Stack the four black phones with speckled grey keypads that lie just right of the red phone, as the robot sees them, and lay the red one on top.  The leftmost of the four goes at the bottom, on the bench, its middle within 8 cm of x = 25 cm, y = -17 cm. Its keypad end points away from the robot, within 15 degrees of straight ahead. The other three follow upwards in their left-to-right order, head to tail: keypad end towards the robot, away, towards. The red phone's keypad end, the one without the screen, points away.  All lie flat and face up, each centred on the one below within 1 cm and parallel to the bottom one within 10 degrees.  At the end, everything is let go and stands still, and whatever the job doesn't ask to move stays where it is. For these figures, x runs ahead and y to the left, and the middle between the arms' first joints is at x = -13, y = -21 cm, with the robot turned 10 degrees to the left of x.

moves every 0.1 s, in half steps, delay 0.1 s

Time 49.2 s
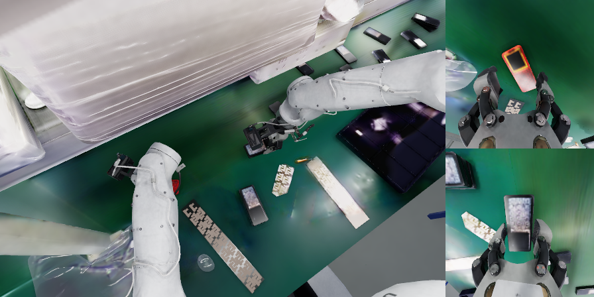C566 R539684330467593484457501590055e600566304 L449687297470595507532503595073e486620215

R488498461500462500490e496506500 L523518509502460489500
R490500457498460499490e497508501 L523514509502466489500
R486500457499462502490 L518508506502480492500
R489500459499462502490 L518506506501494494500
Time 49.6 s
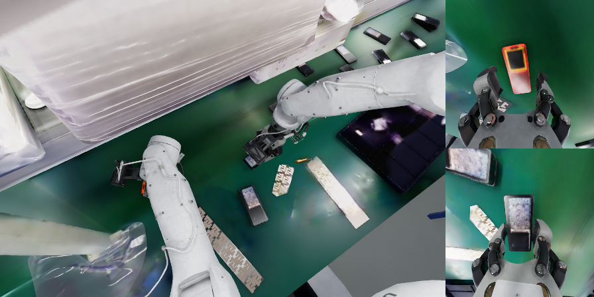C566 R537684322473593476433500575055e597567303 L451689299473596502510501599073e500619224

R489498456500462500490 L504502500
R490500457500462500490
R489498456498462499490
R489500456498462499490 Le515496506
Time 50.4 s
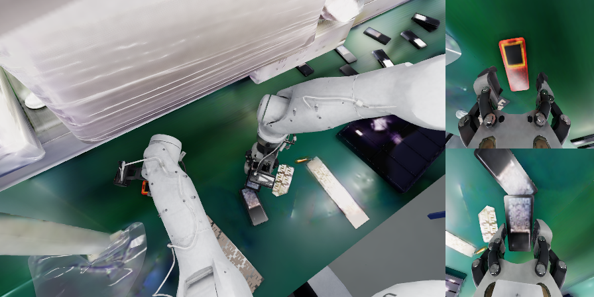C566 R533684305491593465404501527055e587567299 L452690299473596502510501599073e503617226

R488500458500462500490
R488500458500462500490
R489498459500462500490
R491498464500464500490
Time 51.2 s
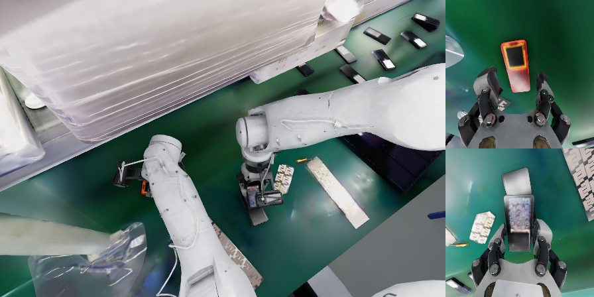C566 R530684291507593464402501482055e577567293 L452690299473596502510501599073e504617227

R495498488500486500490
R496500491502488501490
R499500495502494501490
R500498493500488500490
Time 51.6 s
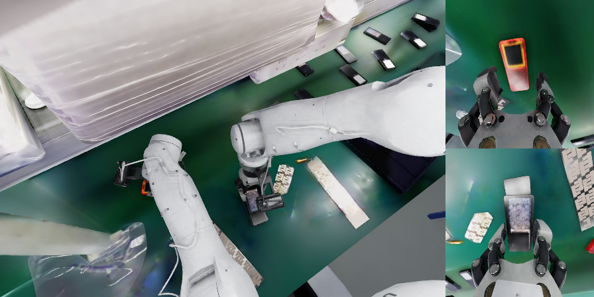C566 R530685288510593465403500475055e574567291 L452690299473596502510501600073e505617227

R497498494500482500490
R495498493500480500490
R498500496501490498490
hold
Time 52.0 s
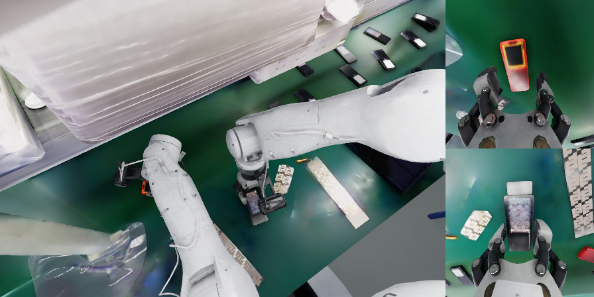C566 R529684286514593466407500464055e572567289 L452690299473596502510501599073e505617227

hold
hold
hold
R506504490
R508508479
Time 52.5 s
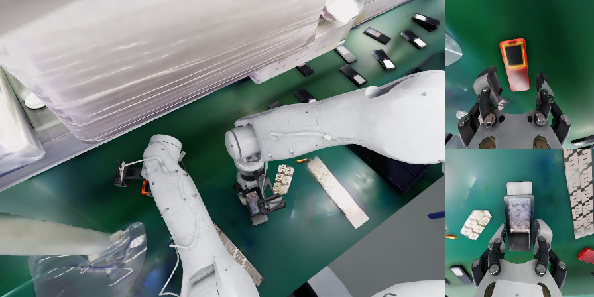C566 R529685286514593467407501464055e572567289 L452690299473596502510501599073e505617227

R510508476
R505504484
R502502492
R503502495e512504512
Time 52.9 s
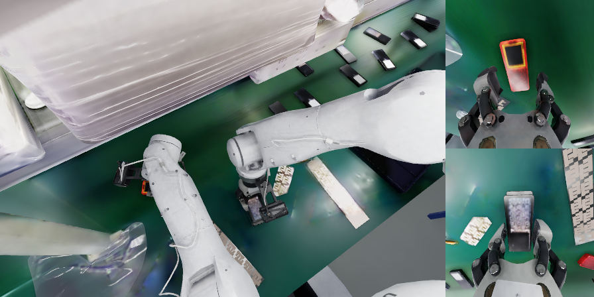C566 R531686282514593466407501464055e572567289 L452690299473596502510501599073e505617227

R503504495e514506513
R503506488
R503506488
R504506493
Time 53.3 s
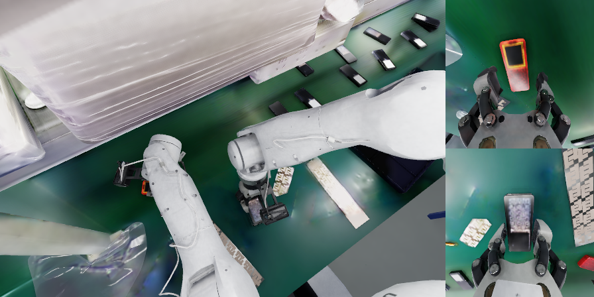C566 R531687281514593467407501464055e574568290 L452690299473596502510501599073e505617227

R501508498
R500506500499500502517
R500502500499500502517
R502500501500500500515
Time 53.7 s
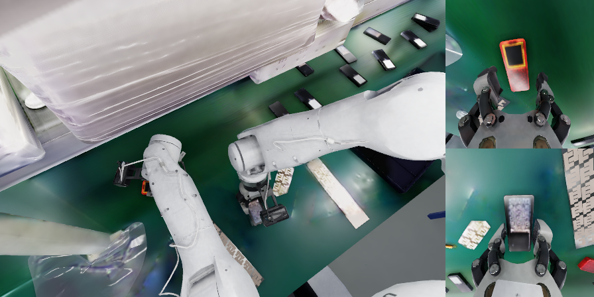C566 R531688280514593466407500464068e574568290 L452690299473596502510501599073e505617227

hold
hold
hold
L500490500
L500482500
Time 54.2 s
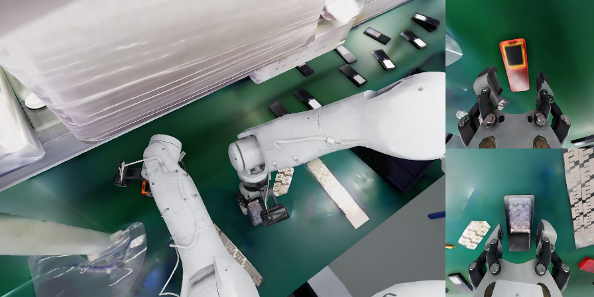C566 R531688280514593466407500464071e574568291 L452689299474596501510501599073e505617227

L499476502
L500478500
L500486500
L500494500
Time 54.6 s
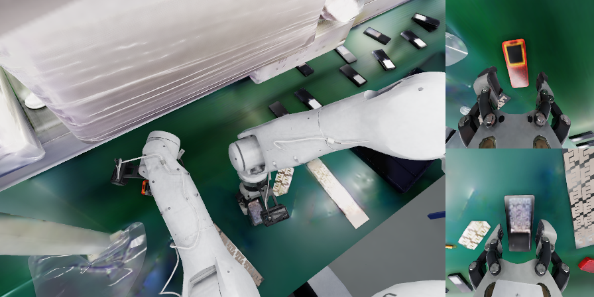C566 R531688280514593466407501464071e574568291 L452685299473596502510501599073e506617227

hold
hold
hold
Le522488513
Le542470527
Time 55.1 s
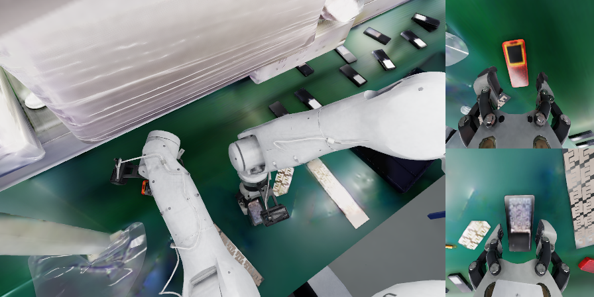C566 R531688280514593466407501464071e574568291 L451685298471596501511502599073e507616228

L510502506503498495500e540464530
L506502501
L507502504
L503496506500506504500
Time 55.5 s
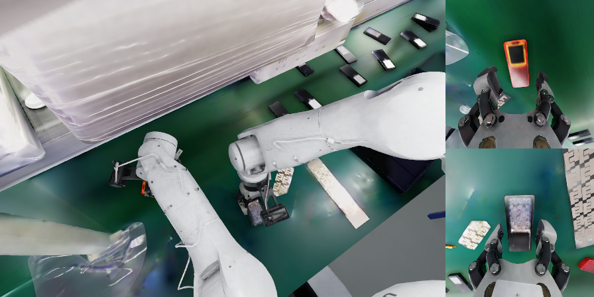C566 R531688280514593466407501464071e574568291 L452685298475597502508500600073e511613231

L503498506
L506498506
hold
hold
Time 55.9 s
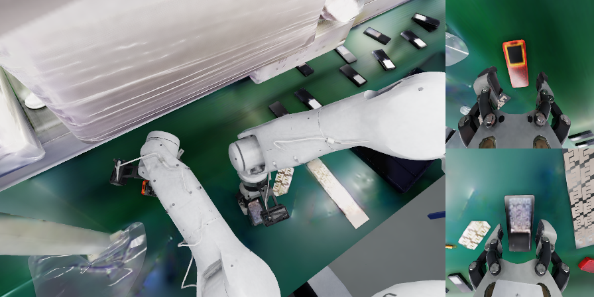C566 R531688280514593466407501464071e574568291 L452685299473596502510501600073e512612231

hold
hold
L497520498
L495536497
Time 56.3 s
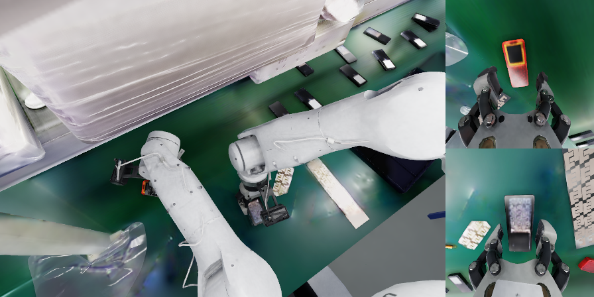C566 R531688280514593466407501464071e574568291 L452686299473596503510500599073e512612231

L497538494
L497532494
L496526495
L496522495
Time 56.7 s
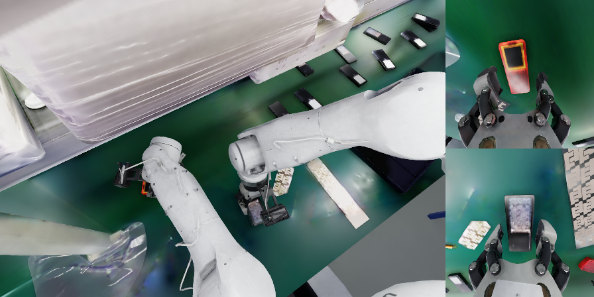C566 R531688280514593466407501464071e574568291 L452693299473596503511500599073e510613231

L497518498
L497512498
L498512496
L498512496
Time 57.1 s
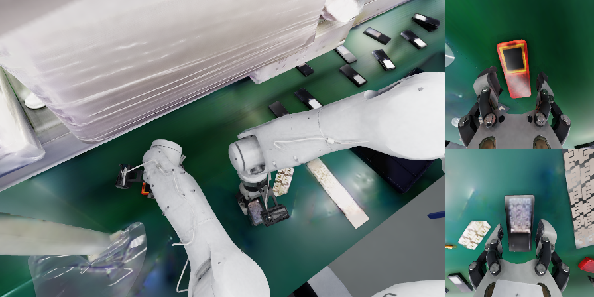C566 R531688280514593466407501464071e574568291 L451695299473596503511500599073e508612231

L499514497
L498512499
L498508496498498499460
L498504496498498499460
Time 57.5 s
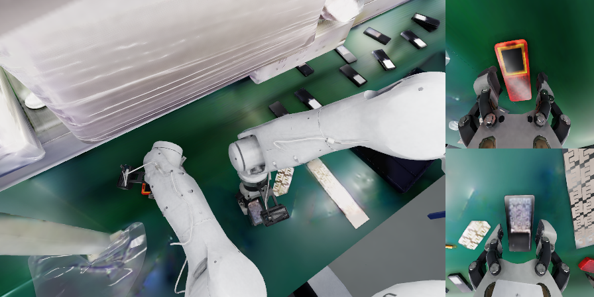C566 R531688280514593466407501464071e574568291 L451698299473596502511501599061e506612231

L497500498500498500460
L498502499500500500460
L498502499500500500460
L501502498500500500460
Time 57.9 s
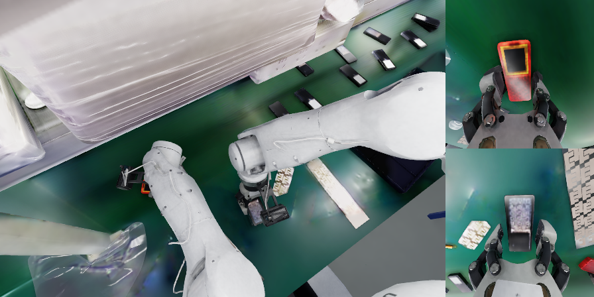C566 R531688280514593466407501464071e574568291 L451698299473596502510501599055e506612231

hold
hold
hold
hold
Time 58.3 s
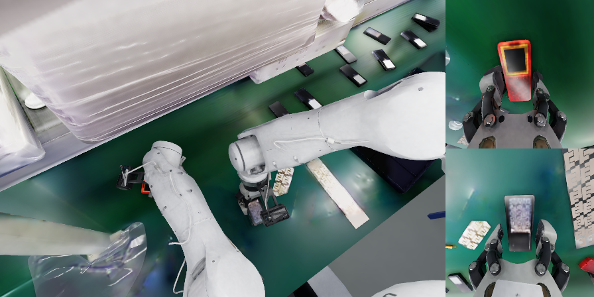C566 R531688280514593466407501464071e574568291 L451698299473596502510501599055e507612231

L500482500
L500464500
L498450503
L497448505
L498450503
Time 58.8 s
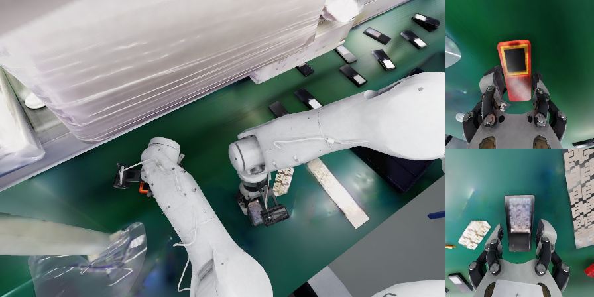C566 R531688280514593466407501464071e574568291 L451690298474596501510501600055e510612231

L498448503
L500468504
L499486506
L501496503
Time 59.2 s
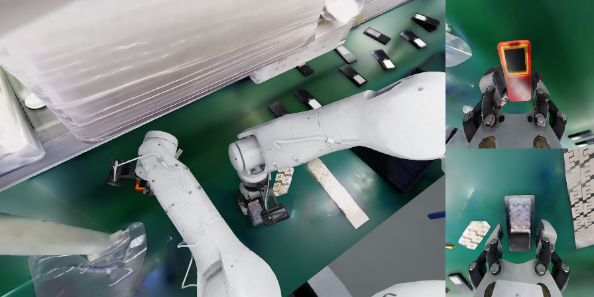C566 R531688280514593466407501464071e574568291 L451684298473596502510501600055e512612231

L501496503
L500496504
L500496504
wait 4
Le502498501
hold
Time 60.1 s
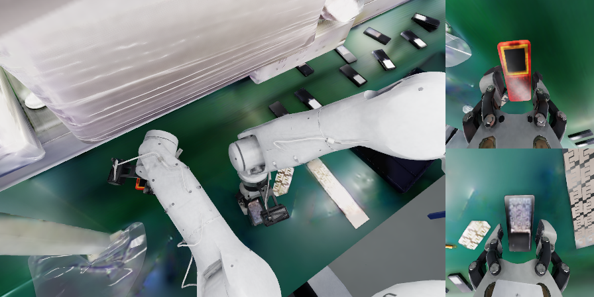C566 R532688280514593466407501464071e574568291 L451684298473596502510501599055e512612231

hold
hold
hold
R500482500 L499502502501512498490
R500464500 L500500504500524500490
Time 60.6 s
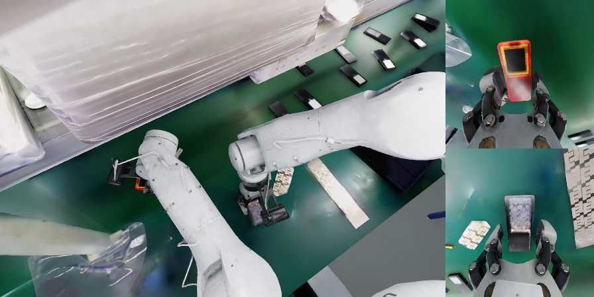C566 R532688280514593466407501464071e574567291 L451684299474596503514500599055e513613231

R509468508 L496500502500532500490
R522484513 L494500506502536501490
R547490518 L494500503502532501490e489526480
R562486525 L493500500502526501490e483528478
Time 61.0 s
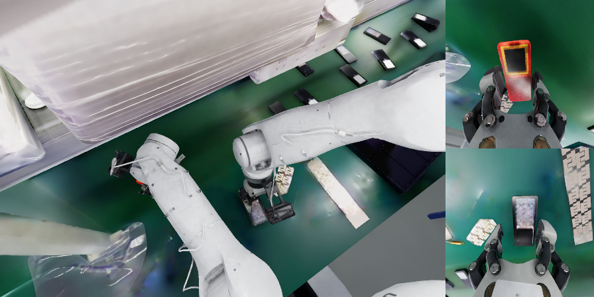C566 R537683282514593466407500464071e578562293 L452684301477597511537499593055e513615229

R564486528e554474527 L487500499501524503490
R564486528e557478526 L492498502502524501490
R565484524 L494498503503526502490
R562484525 L495498501503524502490
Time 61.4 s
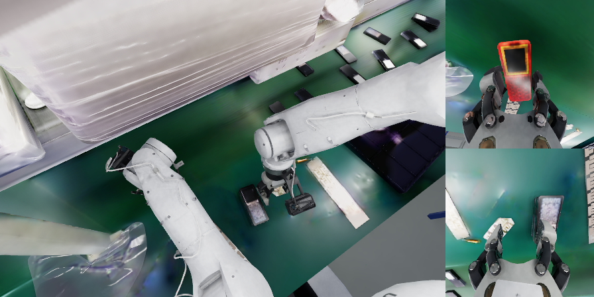C566 R550680287514593466407501464071e588558297 L451683302478596517554498584055e510619226

R563486527 L493500500503524502490e480522479
R565486527 L492498502504526500490e475524476
R564486526 L488500497502526504490
R564486526 L493500500503524502490
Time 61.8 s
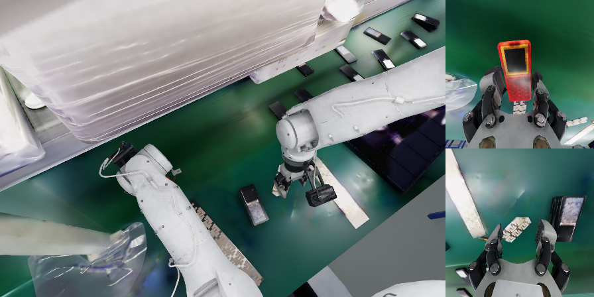C566 R563678292514593466407501464071e597553299 L451683303482595524569495572055e508622223

R565484527e559482509 L495500501503524502490
R565484527e559484509 L493498500503524502490
R551488520 L494498503505528503490e475518476
R541490517 L494498503508534502490e468518472
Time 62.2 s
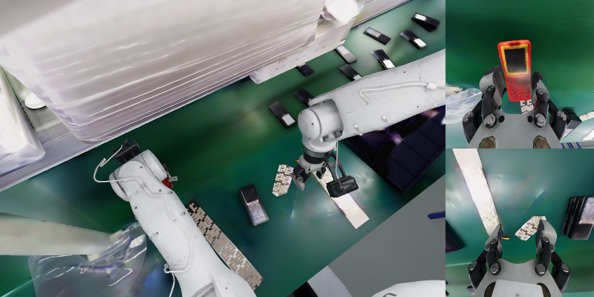C566 R576676297514593466407501464071e606550301 L451683305487594531582492557055e505624221

R523494509 L488500497508538507490
R509496505 L492498502509538505490
R500498500 L494498503509536505490
L493498500509536505490
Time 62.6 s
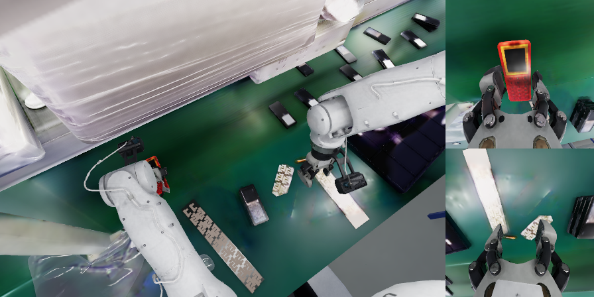C566 R579675298514593466407501464071e609549301 L450682306494592539595493532055e500626217

L496498500509536505490
L495498501508536507490
L502498501508538507490
L507500500508538507490e469506477
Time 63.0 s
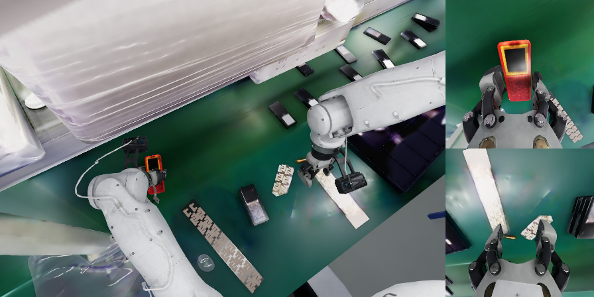C566 R578675298514593466407501464071e609548300 L451682306503589546600495504055e496627214

L512498500509536508490e471508474
L514502492507536509490
L524500495507536509490
L525496496508536510490
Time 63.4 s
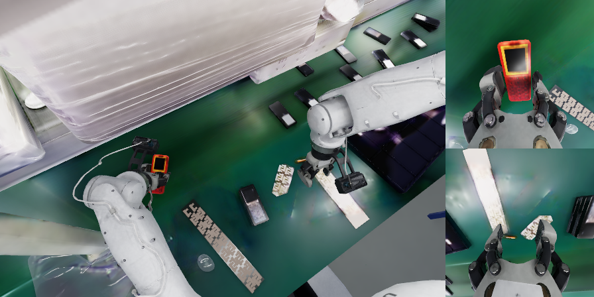C566 R578675298514593466407501464071e609548300 L455681306511586549597501477055e491628209

L533496496508538510490e469508466
L535498492507536511490e461506463
L537502489504538514490
L546500492505538512490
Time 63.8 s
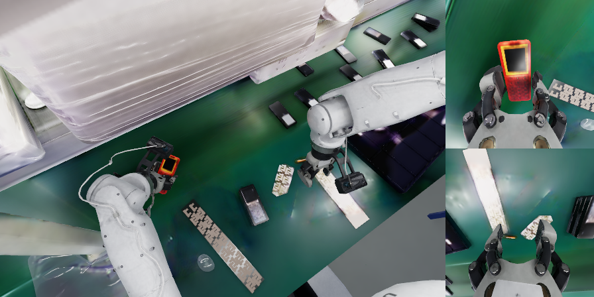C566 R578675298514593466407501464071e609548300 L463680306519584550588509452055e485629204

L544498491504538514490
L546498490504538514490e435474469
L548498489504538514490
L549498487503538515490
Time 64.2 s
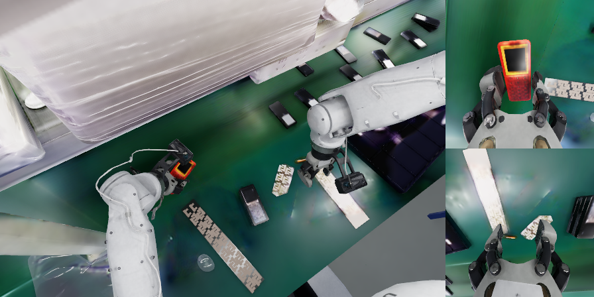C566 R578675298514593466407501464071e609548300 L473680304526584548571517432055e475625198

L557496489501538514490
L557496489501538514490
L557496489501540514490e456450511
L555496488498540515490e458444520
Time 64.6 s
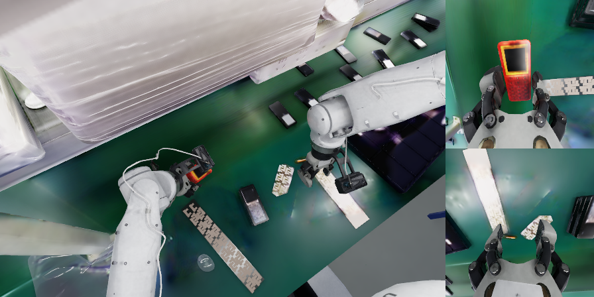C566 R578675298514593466407501464071e609548300 L486679302531586541548523416055e467618199

L552494486495538516490
L555494488496538514490
L555494488495538513490
L554494487494538515490
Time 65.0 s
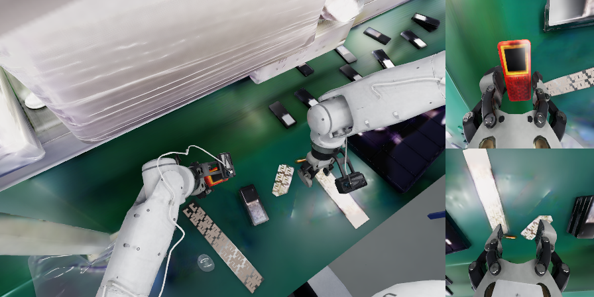C566 R578675298514593466407501464071e609548300 L498679300532590530522524405055e463607206

L555494488492540514490
L554496487492540514490e509416568
L546498490492538514490
L543498490490538513490
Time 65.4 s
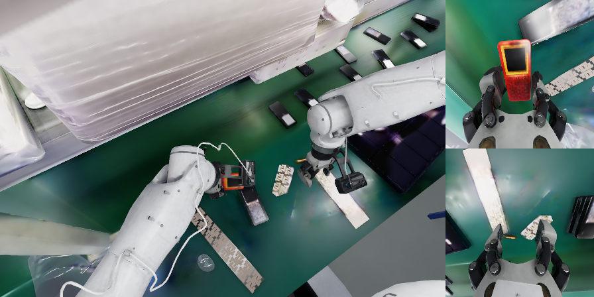C566 R578675298514593466407501464071e609548300 L510678297532593516493519402055e464593218

L542500488488540512490e547424569
L537500489490540513490
L530502492493538512490
L533502491492538509490
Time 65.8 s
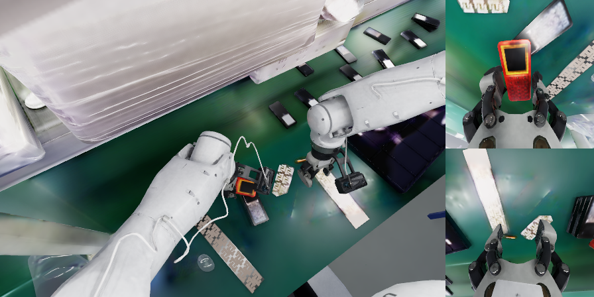C566 R578675298514593466407501464071e609548300 L520678294529596500465511407055e474581230

L531500490491538507490e567464544
L527500490491538507490
L508502498496524507490
L508504498497522505490
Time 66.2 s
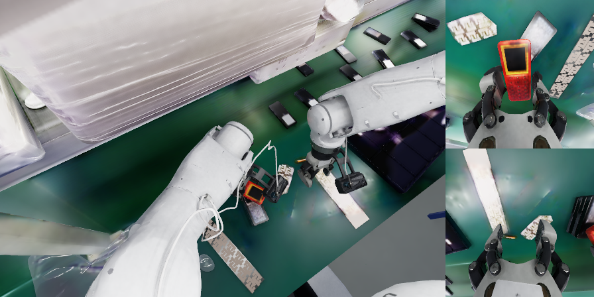C566 R578675298514593466407501464071e609548300 L526678292524596488443504418055e486575237

L513504494496530502490e552478521
L515502495497522501490e547478518
L499502497499524506490
L500504496498530503490
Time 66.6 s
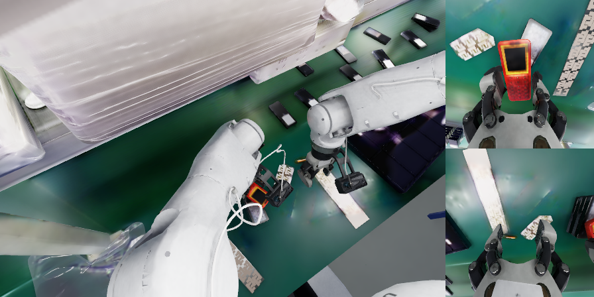C566 R578675298514593466407501464071e609548300 L527678290520596482430502429055e494573241

L506504497499522502490
L499506497499524502490
L497506498499534502490
L500508500500538500490
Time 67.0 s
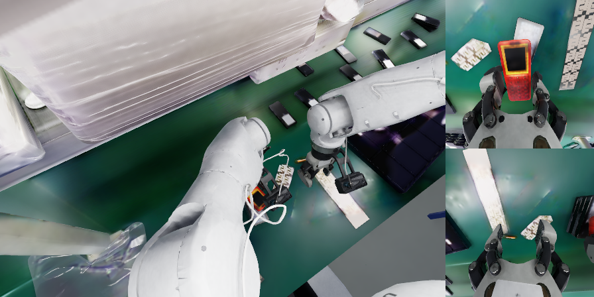C566 R578675298514593466407501464071e609548300 L528679290516596478416501446055e500573242

L498512499500538500490
L497512498501534503490
L498510499502530501490e509520501
L500506500500518500490e498518499
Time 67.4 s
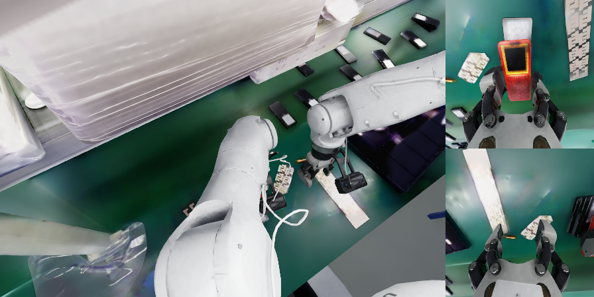C566 R578675298514593466407501464071e609548300 L527681290507597475405500470055e504575243

L507502500
hold
hold
hold
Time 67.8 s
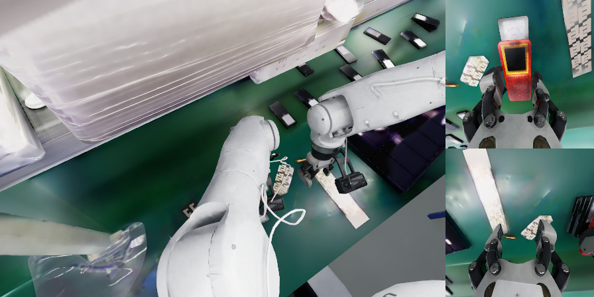C566 R578675298514593466407501464071e609548300 L528681290508596475404501471055e504576243

L506504485
L510506471
L508502475
L507500481
L506502482e475502495
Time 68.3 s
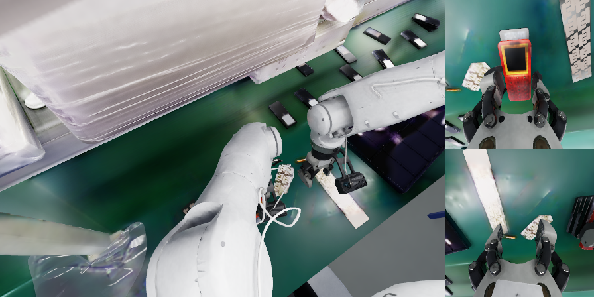C566 R578675298514593466407501464071e609548300 L530682286508596475404501471055e501575242

L508502479e472506493
L510502487
L506504490
L502508492
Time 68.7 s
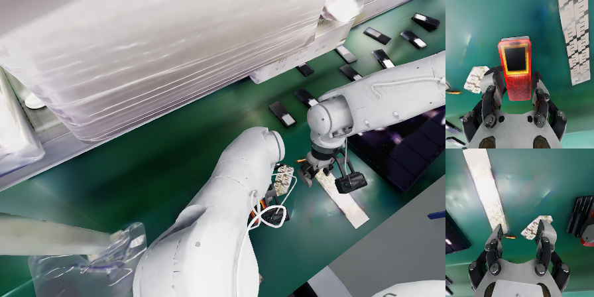C566 R578675298514593466407501464071e609548300 L531683283509596475404501471055e498575242

L501508494
L501510494
L500510496e490516497
L500510496e490518497
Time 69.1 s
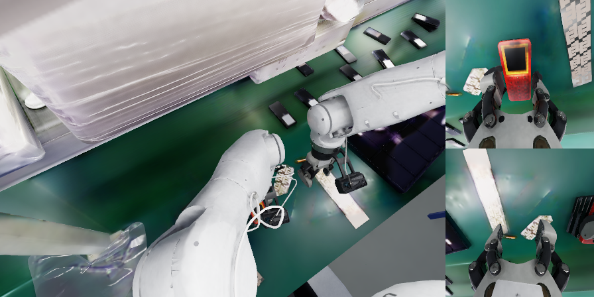C566 R578675298514593466407501464071e609548300 L531684282508597475404500472055e497576241

L505506496
L501504498498498499517
L497502501500498500517
L497500501500500500515
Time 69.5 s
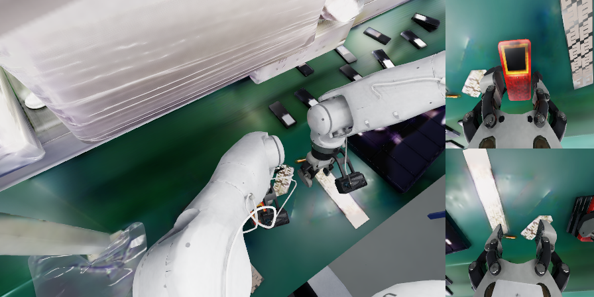C566 R578675298514593466407501464071e609548300 L531685282509596475404501471067e497578241

hold
hold
hold
hold
